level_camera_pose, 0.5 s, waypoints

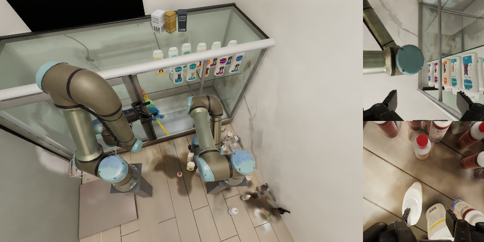R 124 1397 483, 0 100 0, 72 0 -70, 56. L -157 727 527, 83 20 53, -54 0 84, 88. Camera 1631, 1 86 52, 100 -1 0
R531849371500600500572500430056 L461682382583520553446500584088

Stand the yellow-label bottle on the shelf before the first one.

R526847376500600500571500429056 L461682382583520553446501584088
